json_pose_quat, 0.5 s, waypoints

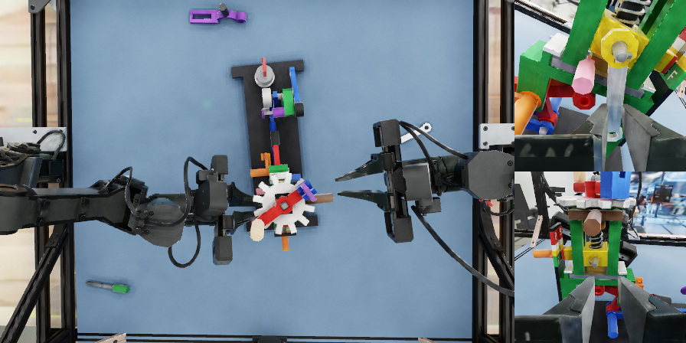R -31 -121 165, -13 98 -11, 99 14 2, 18. L -75 12 104, -1 -97 -25, -91 -9 40, 11. Camera 4 2 697, -2 3 -100, 0 -100 -3
{"right": {"position": [-0.031, -0.121, 0.165], "rotation": [0.496, -0.484, -0.567, -0.444], "gripper": 0.018}, "left": {"position": [-0.075, 0.012, 0.104], "rotation": [0.518, 0.661, -0.433, 0.328], "gripper": 0.011}}

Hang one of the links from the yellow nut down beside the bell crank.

{"right": {"gripper": 0.017}, "left": {"position": [-0.067, 0.013, 0.102], "rotation": [0.471, 0.631, -0.482, 0.385], "gripper": 0.000}}
